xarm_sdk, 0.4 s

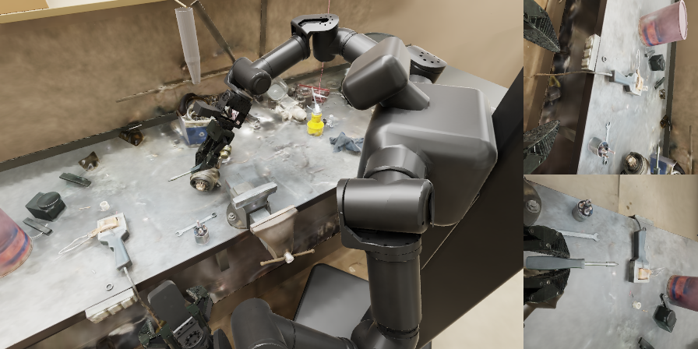R 556 38 168, 33 56 -76, 87 -50 0, 18. L 378 443 137, 75 -31 -59, -38 -93 1, 95. Camera 56 591 826, 31 -65 -70, -90 -43 -1
right.set_servo_cartesian([556.4, 38.0, 168.4, 179.8, -40.3, 60.1])
right.set_gripper_position(161)
left.set_servo_cartesian([378.1, 442.8, 137.4, 179.2, -54.0, -21.7])
left.set_gripper_position(850)

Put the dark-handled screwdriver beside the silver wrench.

right.set_servo_cartesian([572.9, 124.9, 97.2, 180.2, -39.9, 37.9])
right.set_gripper_position(0)
